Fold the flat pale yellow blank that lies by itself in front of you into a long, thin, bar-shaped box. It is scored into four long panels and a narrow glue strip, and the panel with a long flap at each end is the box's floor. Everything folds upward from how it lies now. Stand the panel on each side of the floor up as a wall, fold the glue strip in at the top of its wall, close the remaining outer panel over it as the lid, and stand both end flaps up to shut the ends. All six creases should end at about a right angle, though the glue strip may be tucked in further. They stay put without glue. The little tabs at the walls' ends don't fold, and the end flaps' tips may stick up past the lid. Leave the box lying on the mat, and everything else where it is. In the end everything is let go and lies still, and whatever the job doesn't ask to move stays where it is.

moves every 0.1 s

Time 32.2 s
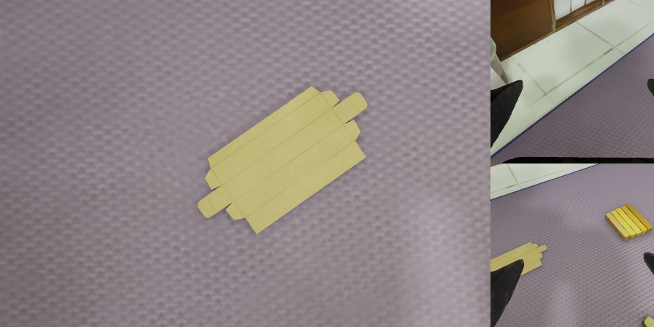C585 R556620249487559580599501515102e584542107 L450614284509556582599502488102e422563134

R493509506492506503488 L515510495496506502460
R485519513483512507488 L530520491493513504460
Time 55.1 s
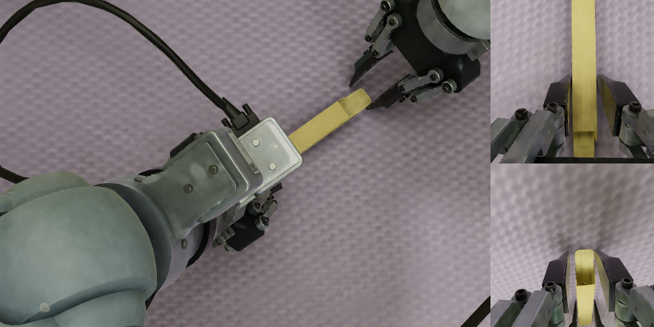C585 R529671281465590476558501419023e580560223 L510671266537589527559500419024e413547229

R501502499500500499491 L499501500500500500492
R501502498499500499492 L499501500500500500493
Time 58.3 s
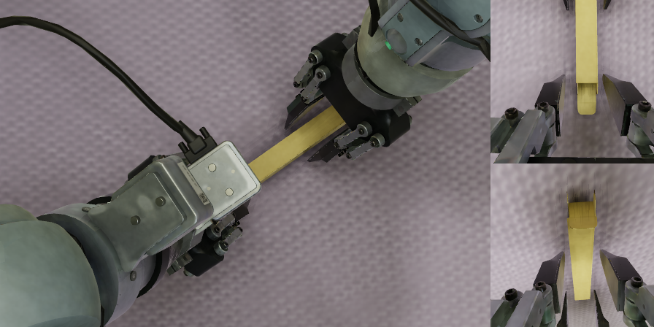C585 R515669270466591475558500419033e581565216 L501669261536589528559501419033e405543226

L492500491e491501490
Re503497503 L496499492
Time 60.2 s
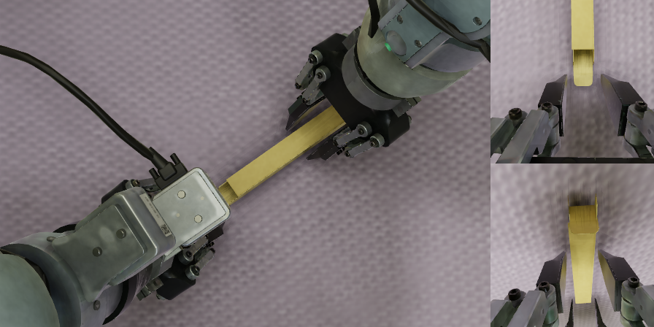C585 R515670271466591476558500419029e581564217 L497670257537589527558500419029e401543223

R500505499500500500495 L500506500500500500494
R499503499500500500495 L500504500500500500493
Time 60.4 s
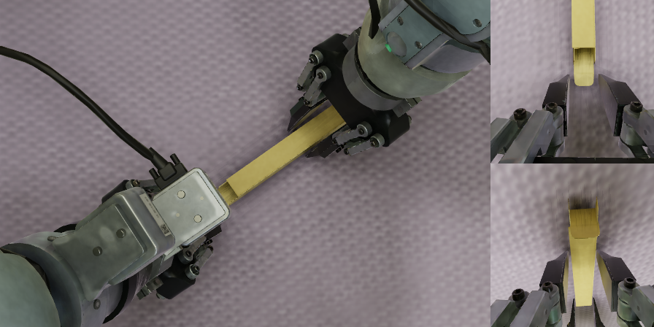C585 R515671271465591476558500419026e581564217 L497671257537589527558500419024e402544223

R499502499 L500502500500500500495
R499501499500500500491 L500502500500500500490
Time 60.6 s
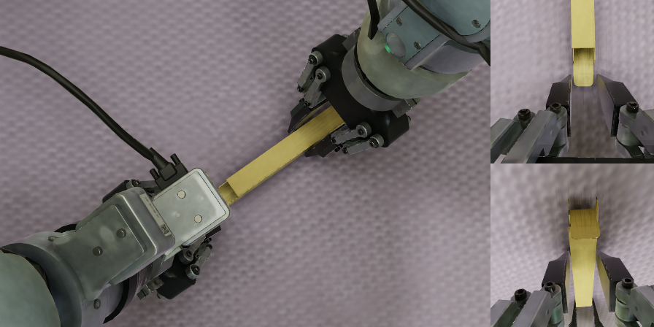C585 R515671271465591476558500419023e581564217 L497671257538589527558500419021e402544223

R500501499500500500492 L500501500500500500492
R500501499500500500495 L500498500500500501494
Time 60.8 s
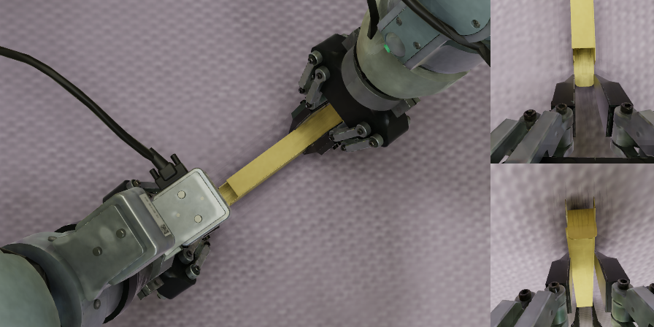C585 R515671271465591476558501418020e581564217 L497671257538589527558500419016e402544223

R500501498 L500494500
R500501498 L500494500
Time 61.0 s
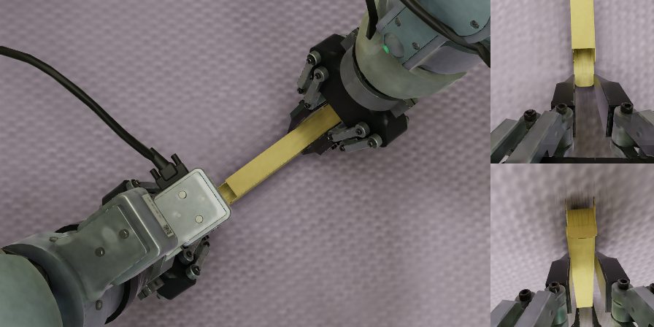C585 R515671271465591476558501419020e581564217 L497671257537589527558501419016e402543223

R501502499 L501496500
R501502499 L501500500500500499506
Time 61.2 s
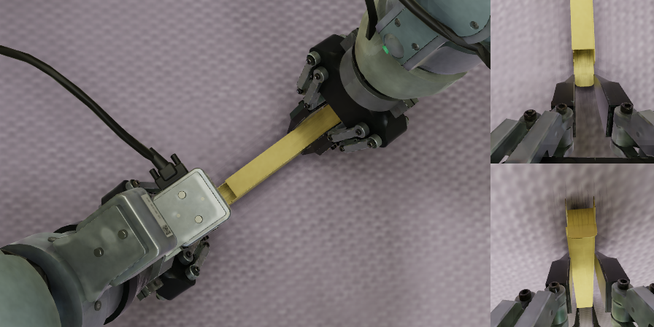C585 R515671271465591476558501419020e581564217 L497670257537589527558501419017e402543223

R501501499 L500503500500500499506
L500503500
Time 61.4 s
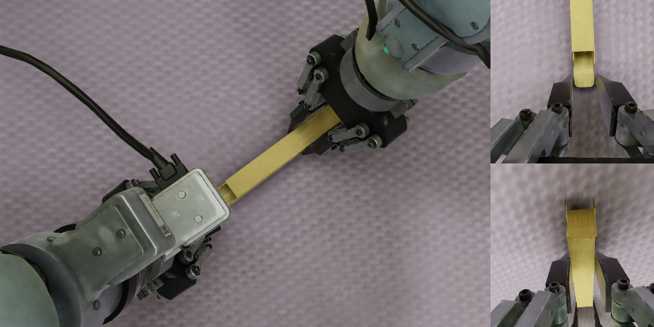C585 R515671271465591476558501419020e581564217 L497671257538589527558500419021e402543223

L499502500
L501497501500500500493
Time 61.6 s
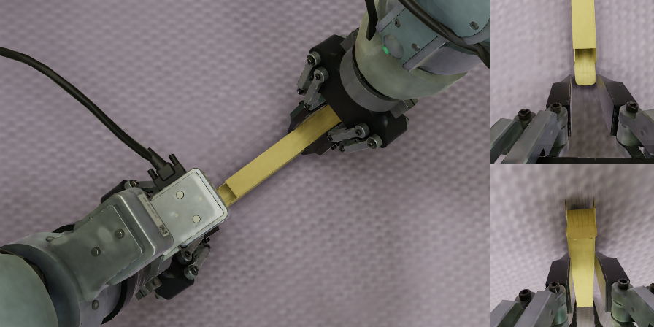C585 R515671271465591476558501419020e581564217 L497671257537589527558500419021e402543223

L501494501500500500493
L503490502500500500494
